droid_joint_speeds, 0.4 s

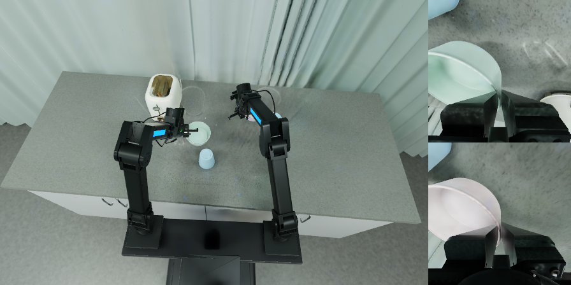R joints 15 143 118 -39 8 -15, 565 -129 97, 42 -3 -91, -43 88 -22, 3. L joints -10 113 61 -3 9 -10, 441 149 99, 49 -24 -84, 11 97 -22, 3. Camera -155 -8 1072, 49 2 -87, 5 -100 0

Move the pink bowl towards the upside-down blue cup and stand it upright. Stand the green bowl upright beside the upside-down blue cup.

[0.01, -0.05, -0.08, 0.03, 0.00, 0.01, 1.00, 0.01, -0.04, -0.03, -0.02, 0.01, 0.01, 1.00]
